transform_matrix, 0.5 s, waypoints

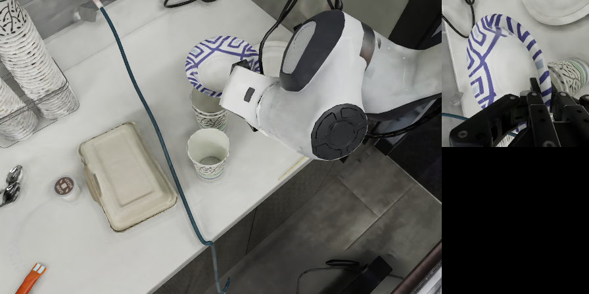R 563 112 182, 72 -18 -67, -66 14 -74, 12. Camera 238 399 777, 37 -28 -89, -62 -78 -1
matrix: -0.224 -0.658 0.719 0.563 -0.975 0.138 -0.176 0.112 0.017 -0.740 -0.672 0.182; gripper: 0.012

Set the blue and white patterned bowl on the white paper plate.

matrix: -0.322 -0.655 0.684 0.567 -0.947 0.226 -0.229 0.003 -0.005 -0.721 -0.693 0.168; gripper: 0.013
